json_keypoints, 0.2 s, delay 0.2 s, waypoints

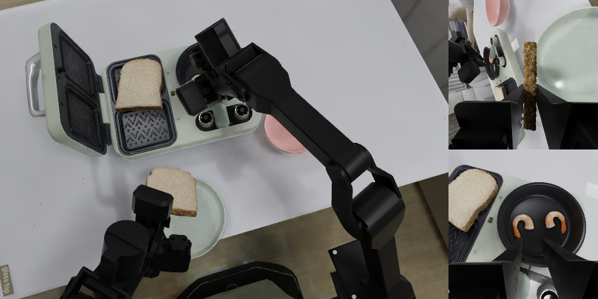R 521 -62 115, 54 19 -82, 33 -94 0, 26. L 268 89 131, 64 -41 -65, -55 35 -76, 14. Camera 148 -2 766, 31 -7 -95, -23 -97 -1
{"right": {"points": [456.3, -84.7, 213.6, 512.9, -40.3, 114.9, 528.3, -83.6, 114.9]}, "left": {"points": [191.1, 137.8, 209.3, 258.9, 94.7, 118.5, 277.4, 83.0, 144.2]}}

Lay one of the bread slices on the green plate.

{"right": {"points": [457.0, -85.4, 213.4, 513.4, -41.4, 114.5, 528.6, -83.9, 114.5]}, "left": {"points": [160.0, 142.9, 197.4, 219.1, 90.7, 105.5, 235.7, 76.7, 129.9]}}
